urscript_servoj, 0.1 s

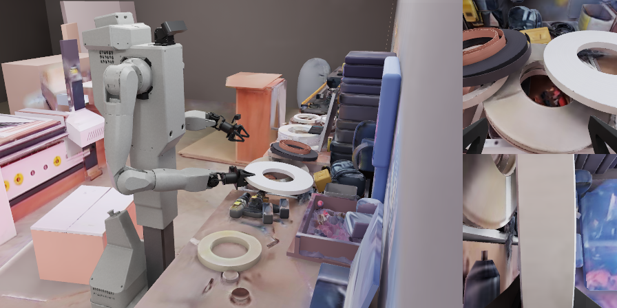R joints 0 -13 53 88 75 -19 -12, 460 170 102, 84 54 -4, 6 -2 100, 23. L joints -43 4 33 -128 15 23 25, 333 434 215, 91 -2 -40, -2 -100 0, 89. Camera 991 -1667 922, -31 89 -34, 94 33 0
servoj([0.0009, -0.2183, 0.9327, 1.5294, 1.3137, -0.3248, -0.2094]) # right
rq_move(189) # right
servoj([-0.7578, 0.0779, 0.5764, -2.2348, 0.2634, 0.4005, 0.4291]) # left
rq_move(2) # left

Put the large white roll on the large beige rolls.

servoj([-0.0037, -0.2069, 0.9466, 1.5379, 1.3210, -0.3239, -0.2149]) # right
rq_move(255) # right
